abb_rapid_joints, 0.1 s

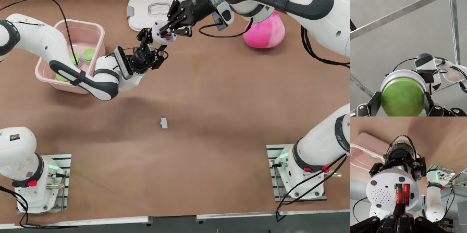R joints 32 -16 11 -125 61 129 84, 327 -11 465, -12 79 -60, -96 -24 -13, 0. L joints 12 60 -57 -122 -106 79 -150, 345 5 412, 1 -50 87, -91 -37 -20, 66. Camera -272 -23 1195, 39 -1 -92, -5 -100 -1
T_ROB_R: MoveAbsJ [32.4,-15.7,11.1,-124.6,60.6,128.5,84.0], vmax, fine, tool0;
T_ROB_R: g_MoveTo 0.3;
T_ROB_L: MoveAbsJ [12.2,60.3,-56.6,-122.4,-105.7,79.0,-150.4], vmax, fine, tool0;
T_ROB_L: g_MoveTo 66.4;

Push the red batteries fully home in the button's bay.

T_ROB_R: MoveAbsJ [32.5,-15.1,11.4,-124.8,61.0,129.3,83.3], vmax, fine, tool0;
T_ROB_R: g_MoveTo 0.0;
T_ROB_L: g_MoveTo 27.5;
